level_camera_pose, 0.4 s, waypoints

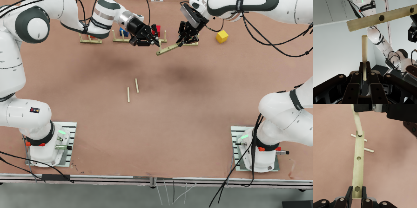R 131 926 741, -54 79 -29, -47 -1 88, 17. L 22 857 682, 72 -6 -69, 67 -21 72, 7. Camera 1169, 1 91 40, 100 -2 0
R533732435446579471453499588017 L506714421572494431567479572007

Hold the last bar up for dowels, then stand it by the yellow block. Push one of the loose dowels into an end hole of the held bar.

R533732435446579471453500588000 L505716421572495431567479571000
